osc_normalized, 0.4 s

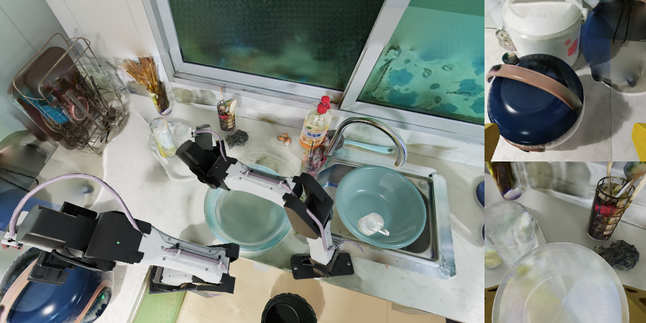R 383 124 196, 85 8 -52, 11 -99 3, 66. L 41 420 395, 17 79 -60, 98 -21 0, 94. Camera -120 31 972, 49 -3 -87, -8 -100 -1

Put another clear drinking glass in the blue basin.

[0.025, -0.359, 0.048, -0.001, 0.028, -0.071, 0.48, 0.000, 0.000, 0.000, 0.000, 0.000, 0.000, -1.00]
